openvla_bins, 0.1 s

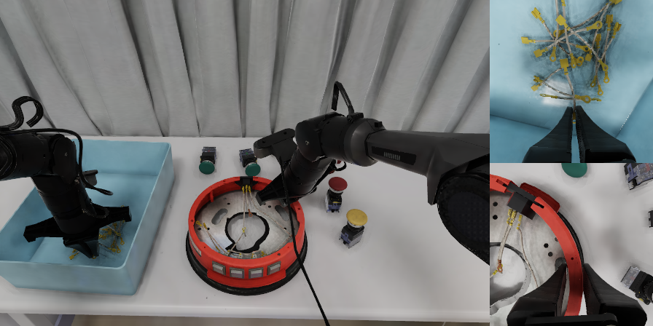R 86 68 665, -11 50 86, 88 -35 32, 18. L -273 154 599, 1 77 64, 96 -18 20, 3. Camera 552, -1 -75 -66

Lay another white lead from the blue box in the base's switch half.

128 128 128 128 128 128 32 138 113 120 136 115 111 0
